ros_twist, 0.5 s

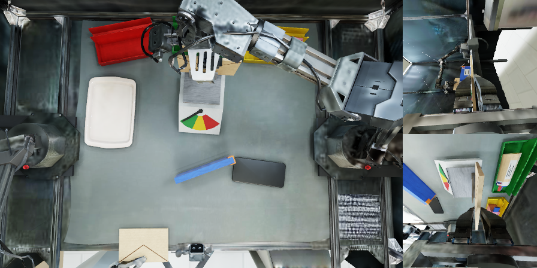R 201 -43 189, -1 -20 -98, 100 -6 0, 6. L -345 163 5, 44 -90 0, -1 0 -100, 6. Camera -10 -1 705, 7 -2 -100, 0 -100 2

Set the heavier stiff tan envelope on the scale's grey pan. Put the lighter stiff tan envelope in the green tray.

right_twist: {linear: {x: -0.001, y: -0.061, z: 0.106}, angular: {x: -0.01, y: -0.01, z: -0.13}}
right_gripper: {position: 0.000}
left_twist: {linear: {x: 0.000, y: 0.000, z: 0.000}, angular: {x: 0.00, y: 0.00, z: 0.00}}
left_gripper: {position: 0.000}
